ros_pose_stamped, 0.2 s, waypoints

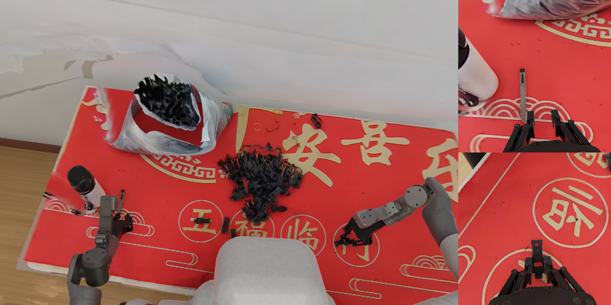R 303 -282 52, -31 63 -72, 90 44 -1, 17. L 326 405 77, 74 3 -67, 4 -100 -1, 24. Camera -38 57 1239, 46 3 -89, 6 -100 0
right_pose: {position: {x: 0.3035, y: -0.2816, z: 0.0518}, orientation: {x: -0.493, y: -0.784, z: -0.197, w: 0.322}}
right_gripper: {position: 0.0168}
left_pose: {position: {x: 0.3264, y: 0.4047, z: 0.0769}, orientation: {x: -0.913, y: -0.016, z: -0.408, w: 0.010}}
left_gripper: {position: 0.0240}

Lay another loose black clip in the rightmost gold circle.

right_pose: {position: {x: 0.3100, y: -0.3377, z: 0.0269}, orientation: {x: -0.439, y: -0.823, z: -0.165, w: 0.321}}
right_gripper: {position: 0.0000}
left_pose: {position: {x: 0.3264, y: 0.4045, z: 0.0770}, orientation: {x: -0.913, y: -0.016, z: -0.407, w: 0.010}}
left_gripper: {position: 0.0243}
